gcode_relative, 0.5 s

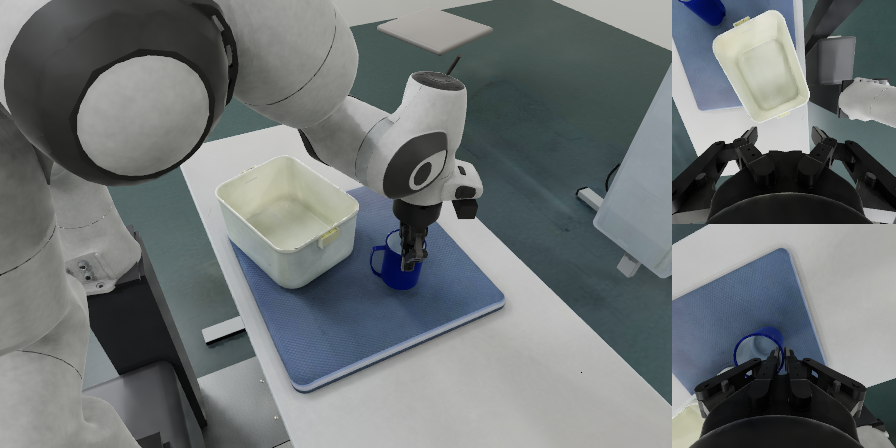R 515 -86 129, -3 -1 -100, -33 -94 2, 8. L 325 245 287, -3 2 -100, -100 5 3, 85. Camera 190 -562 740, 27 68 -68, 93 -38 0

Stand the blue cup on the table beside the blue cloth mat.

T1 G91 G1 X-32.8 Y-57.2 Z-0.2 A0.0 B0.4 C23.0 S0.0
